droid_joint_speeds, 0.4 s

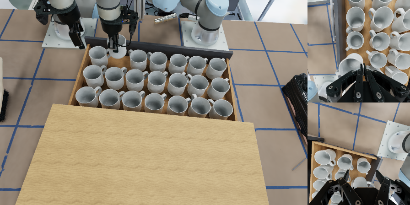R joints 88 -119 129 -95 -84 77, 265 -222 208, -8 10 -99, -98 -19 6, 87. L joints -135 -99 -105 -67 89 -133, 272 -92 170, -3 1 -100, 100 -5 -3, 7. Camera 878 14 795, -49 7 -87, 2 100 7

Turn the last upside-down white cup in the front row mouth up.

[0.00, 0.00, 0.00, 0.00, 0.00, 0.00, 0.00, 0.00, -0.06, -0.09, 0.16, 0.00, 0.00, 1.00]
